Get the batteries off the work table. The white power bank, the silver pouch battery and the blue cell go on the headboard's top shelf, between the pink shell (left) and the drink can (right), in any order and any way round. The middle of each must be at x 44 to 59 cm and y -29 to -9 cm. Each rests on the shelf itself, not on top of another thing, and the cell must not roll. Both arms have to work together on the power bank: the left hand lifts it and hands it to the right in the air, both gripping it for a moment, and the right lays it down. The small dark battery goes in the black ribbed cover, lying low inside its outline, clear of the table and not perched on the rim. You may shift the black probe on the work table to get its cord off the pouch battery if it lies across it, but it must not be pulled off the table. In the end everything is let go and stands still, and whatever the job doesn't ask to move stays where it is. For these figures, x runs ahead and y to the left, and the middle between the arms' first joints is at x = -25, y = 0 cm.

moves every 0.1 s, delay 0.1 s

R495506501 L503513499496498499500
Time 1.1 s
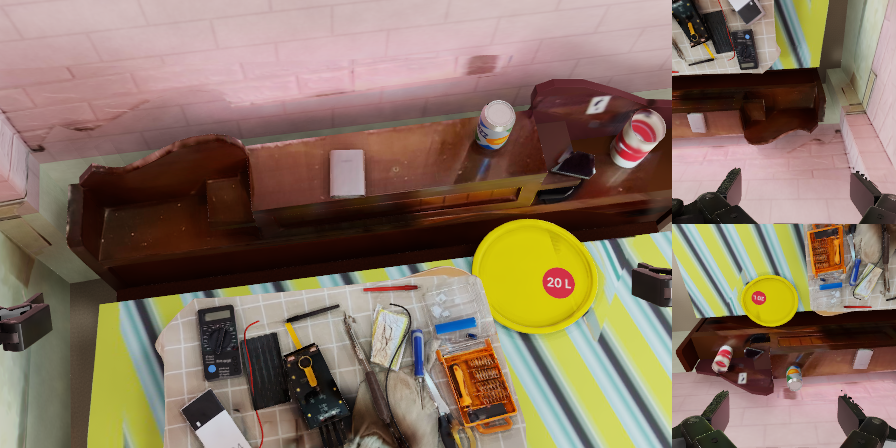C570 R595695304498589546400500497087 L413689295500585552400502496087

R490513503500498500500 L507526498493496498500
R482523505500497500500 L513547496487493496500
R478528506500496500500 L515558495485491495500
R472535507500496500500 L517567494482490494500
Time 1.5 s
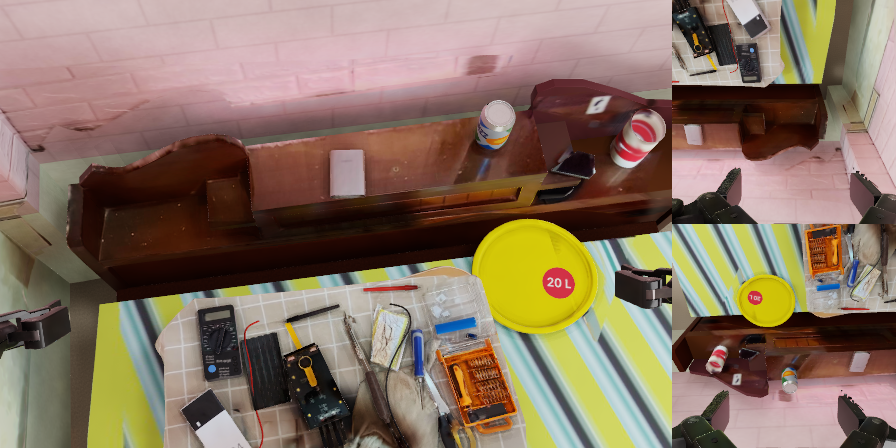C570 R591700305497589546400500494087 L416699294500590543401505490087

R470538508500496500500 L518569493482490494500
R468540509500495500500 L519569493481490494500
R468540509500495500500 L519570493481489494500
R468541509500495500500 L518569494481489493500
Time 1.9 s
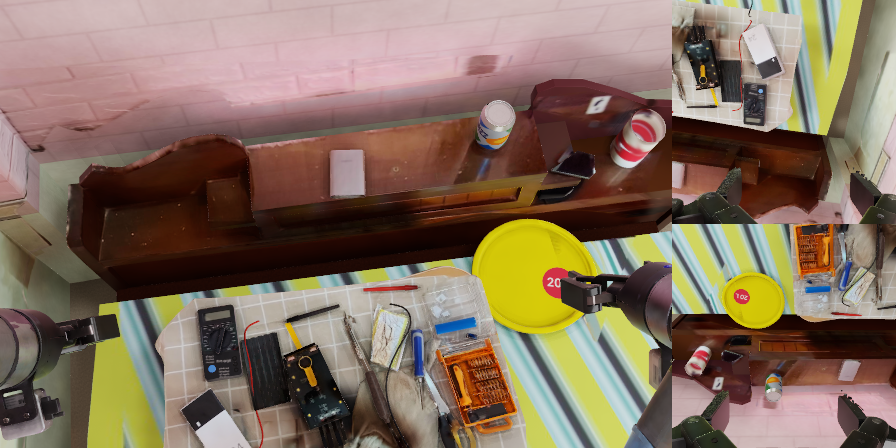C570 R580713308495589546401500488087 L423724291503598522403508476087

R468541509500495500500 L518569494481489493500
R468541509500495500500 L518569494481489494500
R469540509500495500500 L519569494481489494500
R468541508500495500500 L518569493481489494500
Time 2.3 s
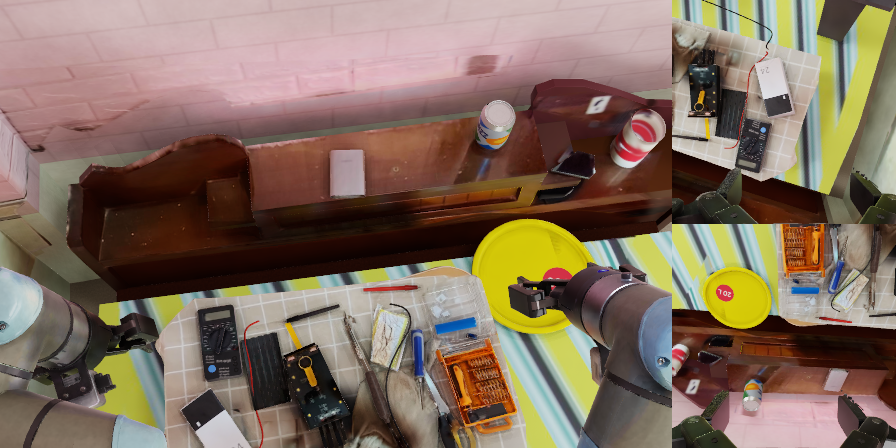C570 R568728312492588546402500482087 L429749289509600499408508461087

R469541508500495500500 L518568493481490494500
R468541508500495500500 L518568492481490494500
R468541509500496500500 L518568492481489494500
R468541509500495500500 L518568490484490495500
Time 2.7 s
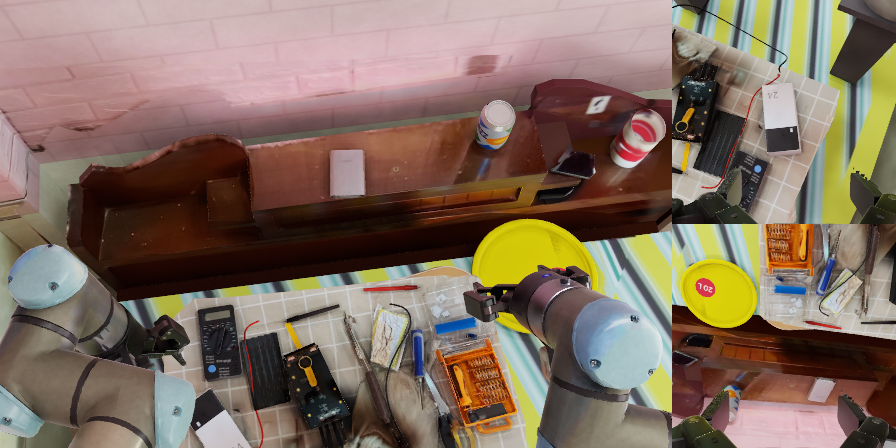C570 R557742315489588546403500476087 L436774286518596477415504448087

R468541508500495500500 L518568489487492496500
R472536507499496500500 L517563487494497498500
R475532506499497500500 L516559486497499499500
R482524505500497500500 L513544487
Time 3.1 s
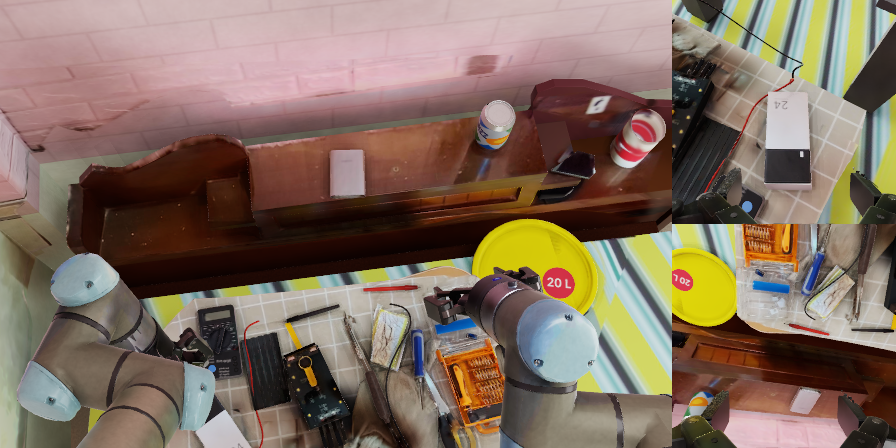C570 R546756318487588545404500471087 L442797282525591466420500441087

R485520504 L509533489
R492511502 L504515495
R496506501 L502507497
hold
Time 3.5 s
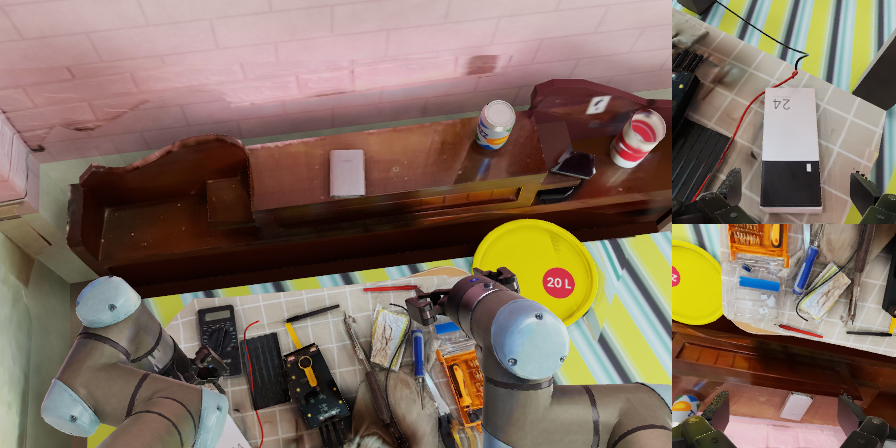C570 R541762319485588545405500468087 L445808279525591466419500441087

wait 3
L502508497
L505516494
L507525491
L508527490500499500500
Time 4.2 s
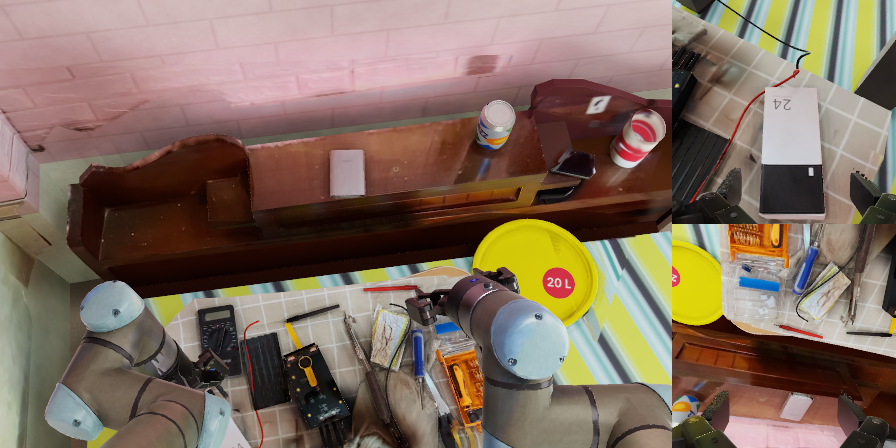C570 R541762319485588545405500468087 L446811278525591466420500441087

L507523492
L505517493
L503510496
L502508496
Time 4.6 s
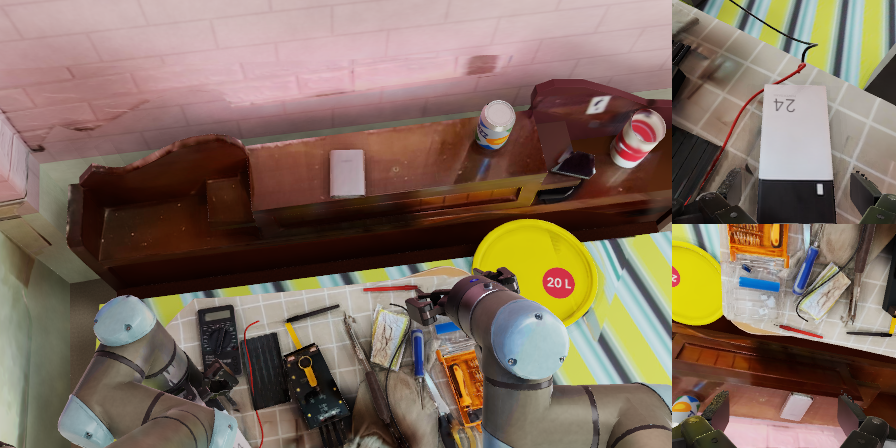C570 R541762319485588545405500468087 L449819275525591466420500440087

L502504499500500500460
L501501500500500500460
L500500500500500500460
L500500500500500500460
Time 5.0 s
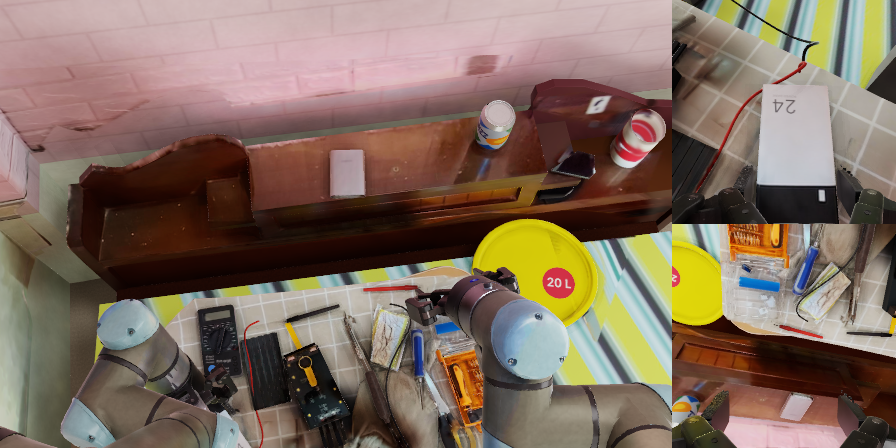C570 R541762319485588545405500468087 L449820274525591466420500440066

L500500501500500500460
L500500501500500500460
R496502501500499500500 L500488500500500500460
R492505502500497500500 L500477500
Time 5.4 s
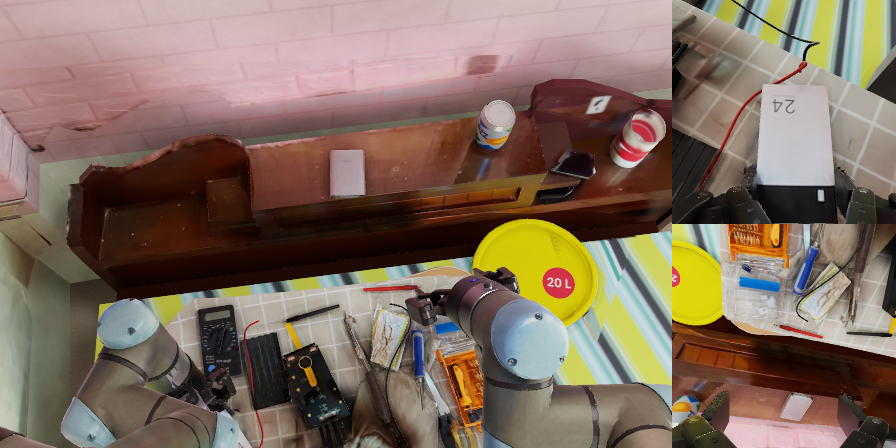C570 R541762319485588545405500468087 L449820275525591466420500440062

R486509504500496500500 L505459507
R483510506500495500500 L510451514
R478514508500494500500 L523456531
R475516509500493500500 L532468543
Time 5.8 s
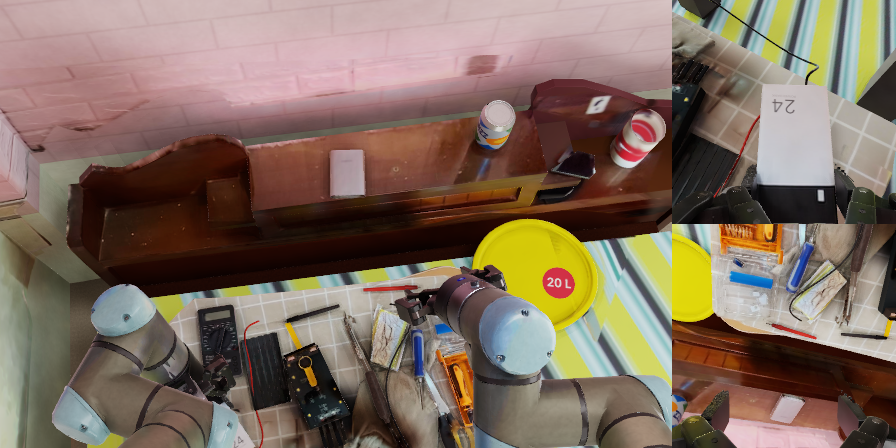C570 R536766320483588544407500464087 L451806278525591466420500440062

R471518510500491500500 L541485553
R470519510500491500500 L542492553500499500490
R469520510500491500500 L542497554
R469520510500491501500 L542497555
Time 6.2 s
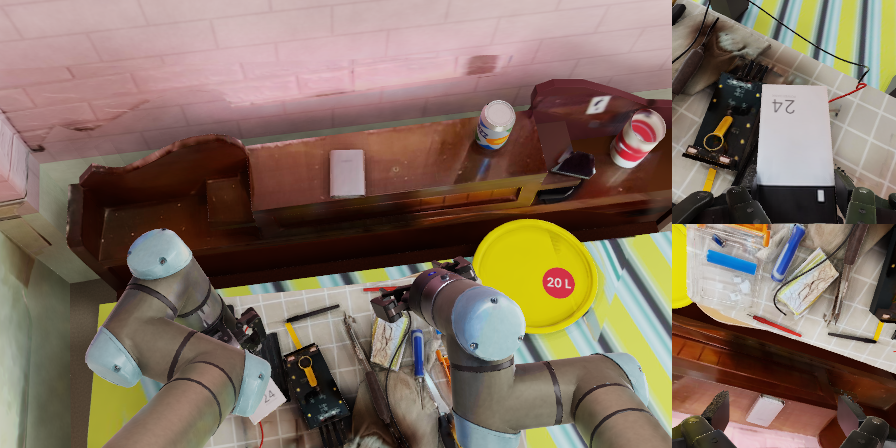C570 R527772324479588542411500455087 L465800296525591466420500440062

R469519510500491501500 L542497555500499500490
R470520510500491500500 L542497554
R471518509500492500500 L542497554
R474517509500493500500 L542497554
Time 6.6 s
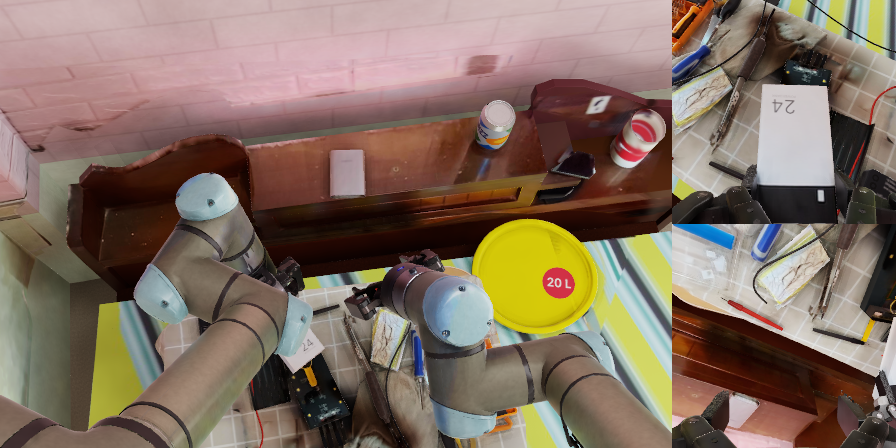C570 R516780327474588539416500445087 L480799316526591467421500439062

R478513507500494500500 L540497552499499500490
R481512506500494500500 L538497549
R485509505500496500500 L530498539
R488507504500497500500 L524499529
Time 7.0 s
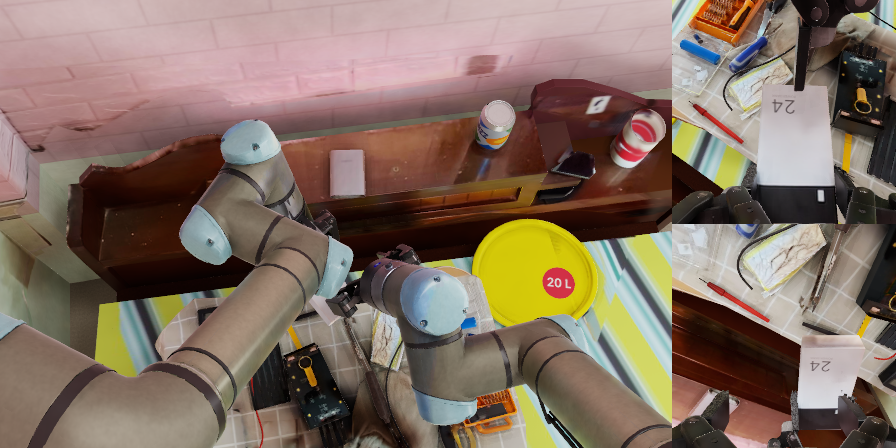C570 R508785330472589537420500439087 L494797334526591467422500438062

R493503502 L512500514
R497501501 L505500506
hold
hold
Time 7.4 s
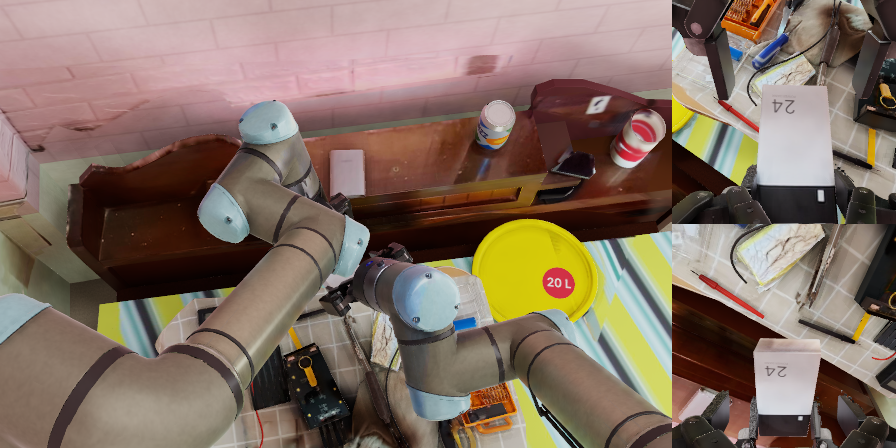C570 R506786330471589536422500438087 L498797340526591466422500438062

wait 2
R495509505
R491520509
R489527511
R489526510
R492519508
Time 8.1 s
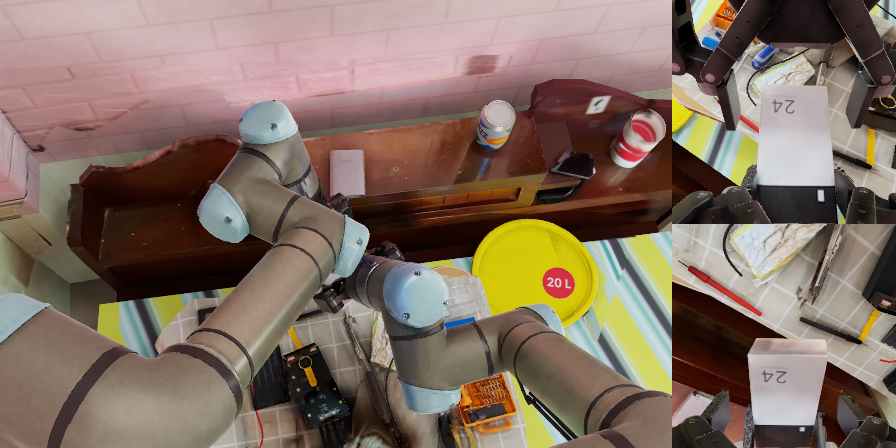C570 R503793333471589536422500438087 L498797340526590466422500438062

R494513506
R498505502500500500460
R499502500500500500460
R500500500500500500460
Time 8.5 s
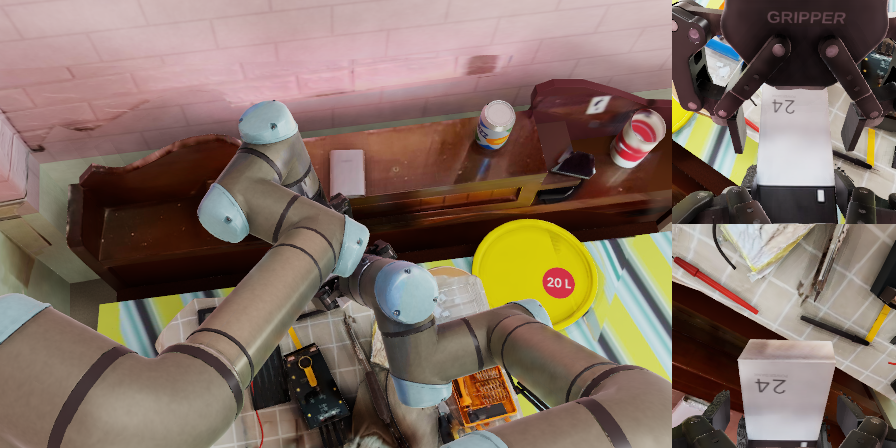C570 R501797335471589536422500438078 L498797340526590466422500438062

R500500500500500500460
R501500500500500500460
R500500500500500500460
R500500500500500500460
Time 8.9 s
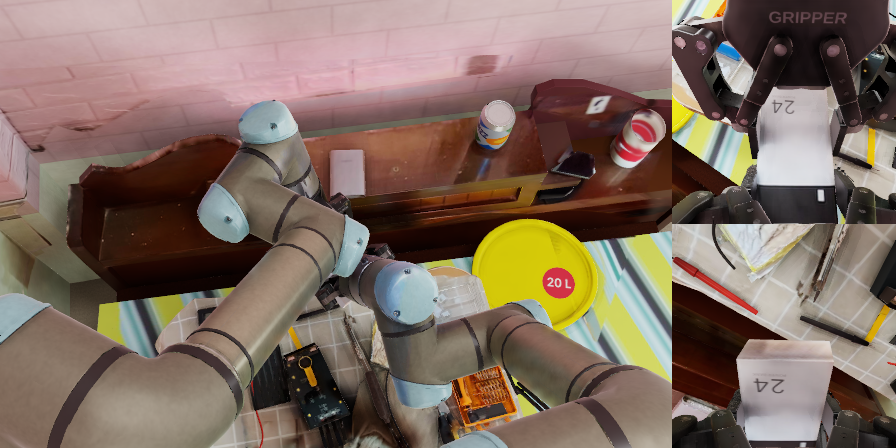C570 R501797335471589536422500438062 L498797340526590466422500438062

hold
L500500500500499500526
L500500500500499500526
L497489504500499500526
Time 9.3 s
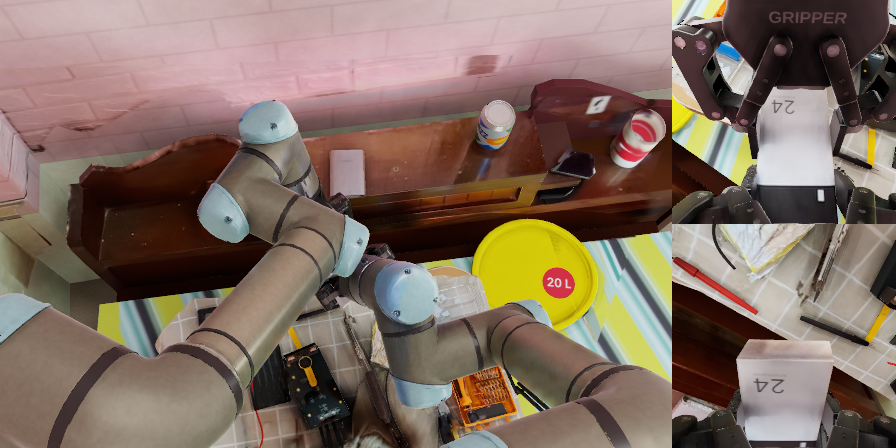C570 R501797335471589536422500438062 L498797340526590466422500438065

L493477508501500500520
R510500510500503500490 L479460508502502500506
R519501520500506500490 L467452505504503501500
R536502536500511500490 L450454494507506503500
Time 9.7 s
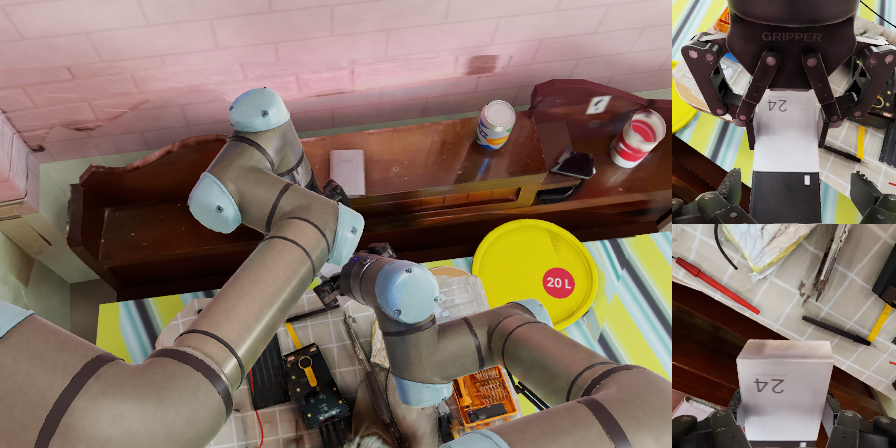C570 R503797337472589537421500439062 L494789342526591467421500438088

R543502544500513500490 L442462485509508505500
R551502552500516500490 L435471476511509506500
R551503553500516500490 L435473476511509506500
R552504554500516500490 L435474475512509506500
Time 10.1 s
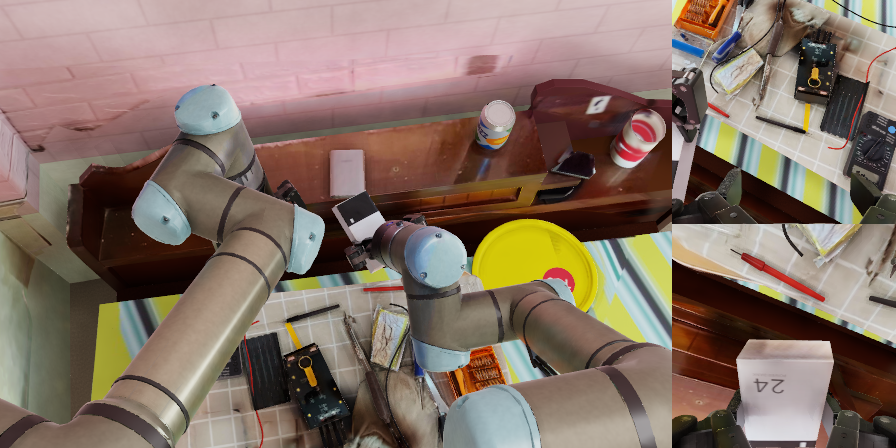C570 R518798353478588541412500453062 L473776336517595475416501446088

R552503553500516500490 L435473475511510506500
R553503553500516500490 L435473475511510505500
R553504553500517500490 L435473475511510505500
R550509552500516500490 L438475476511509505500
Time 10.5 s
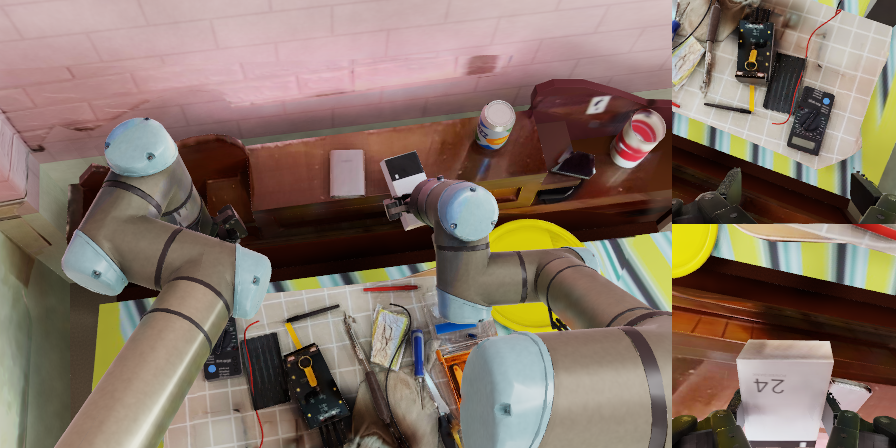C570 R537799372487588545404500472062 L450767327508599487410502457088

R547512551500515500490 L440476477511509506500
R538519544500509500490 L453481482508507505500
R533523540500504500490 L463485486506505503500
R521525528 L482492493503502501500
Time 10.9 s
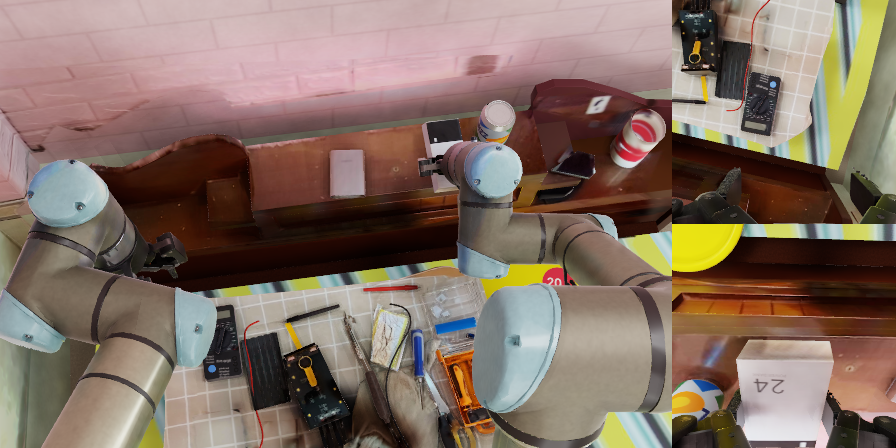C570 R553803390494588547401500488062 L430759319501600498406500467088

R515522522 L491496497
R506513509
R503505505
hold
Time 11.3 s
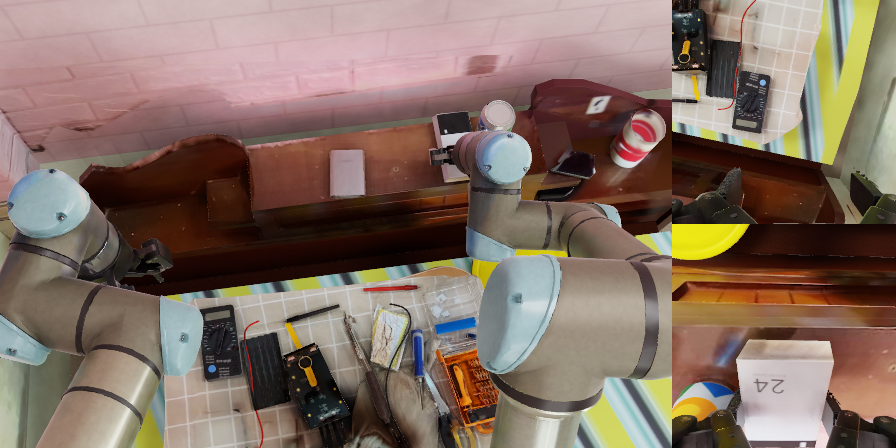C570 R558810397494588546401500488062 L426758318500600499405500468088

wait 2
R500506500
R500512500
R500516500
R500515500
R500512500
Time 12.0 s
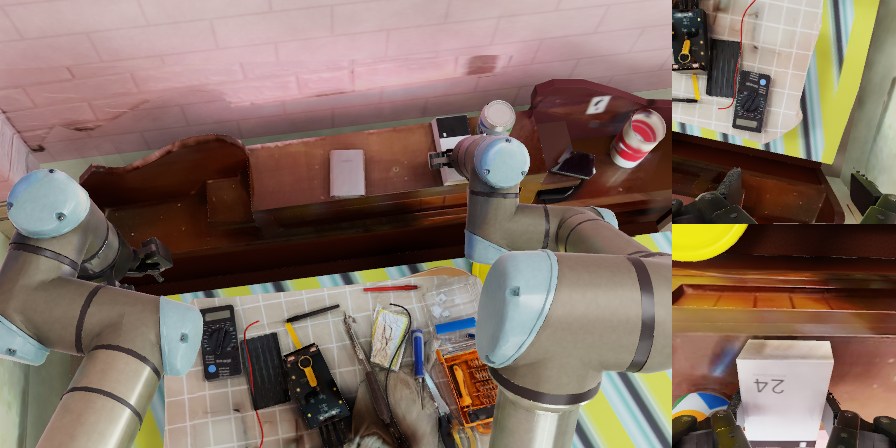C570 R558814397494588546401500488062 L426757318500600500405500468088

R500510500
R500506501500500500514
R500503501500500500511
R500501500500500500511
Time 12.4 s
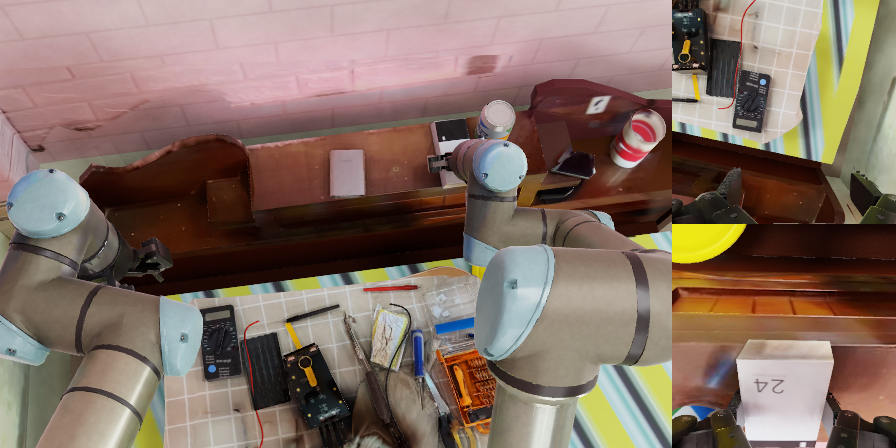C570 R558817397494588546401500488064 L426757318500600500405500468088

R500501499500500500507
hold
hold
hold
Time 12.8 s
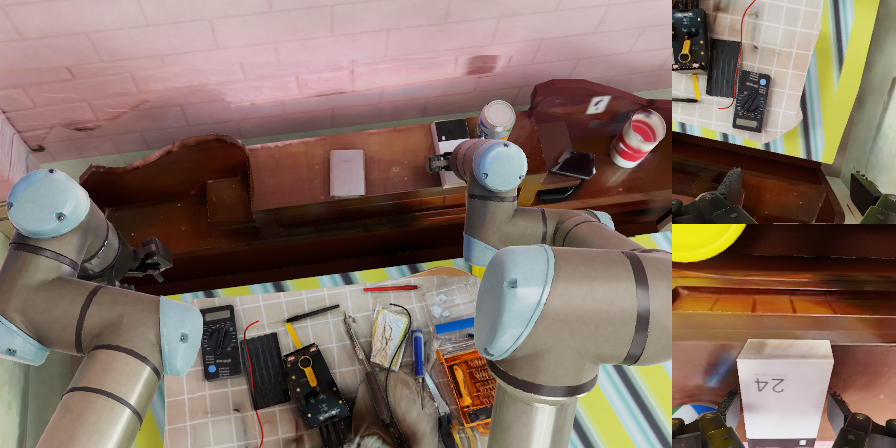C570 R558817397494588547401500488073 L426757318500600500405500468088

R500491494
R501481489
R498466475
R495459465499500500500
R485465449494503500500
